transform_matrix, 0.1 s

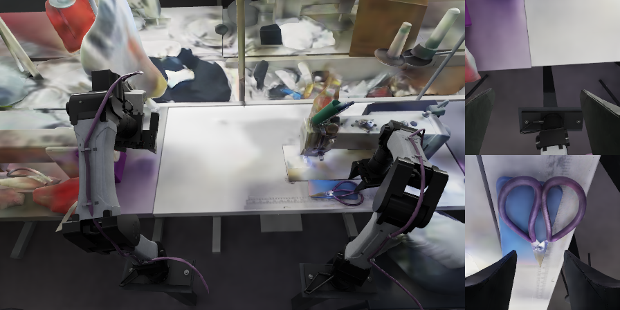R 294 -371 80, -4 0 -100, -99 -14 4, 48. L 271 318 296, 44 -1 -90, -3 -100 0, 87. Camera -162 23 889, 57 4 -82, 4 -100 -2
right matrix: 0.135 -0.990 -0.041 0.294 -0.991 -0.135 0.000 -0.371 -0.006 0.041 -0.999 0.080; gripper: 0.048
left matrix: 0.898 -0.026 0.440 0.271 -0.023 -1.000 -0.014 0.318 0.440 0.002 -0.898 0.296; gripper: 0.087

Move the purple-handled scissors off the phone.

right matrix: 0.112 -0.992 -0.050 0.295 -0.994 -0.112 0.008 -0.375 -0.013 0.049 -0.999 0.075; gripper: 0.047
